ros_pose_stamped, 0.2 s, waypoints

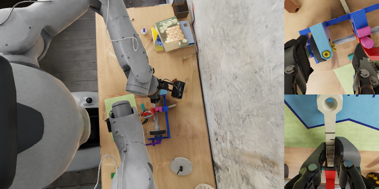R 270 31 22, 11 0 -99, -17 98 -2, 11. L 412 112 165, 39 -8 -92, -32 -95 -5, 59. Camera 310 -26 949, 2 19 -98, 99 -10 0
right_pose: {position: {x: 0.2700, y: 0.0314, z: 0.0224}, orientation: {x: -0.088, y: 0.995, z: -0.007, w: 0.055}}
right_gripper: {position: 0.0108}
left_pose: {position: {x: 0.4120, y: 0.1120, z: 0.1648}, orientation: {x: 0.966, y: -0.162, z: 0.202, w: 0.007}}
left_gripper: {position: 0.0595}

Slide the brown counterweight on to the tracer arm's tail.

right_pose: {position: {x: 0.2697, y: 0.0397, z: 0.0223}, orientation: {x: -0.057, y: 0.997, z: -0.008, w: 0.060}}
right_gripper: {position: 0.0000}
left_pose: {position: {x: 0.4417, y: 0.1233, z: 0.1598}, orientation: {x: 0.982, y: -0.081, z: 0.171, w: -0.010}}
left_gripper: {position: 0.0597}
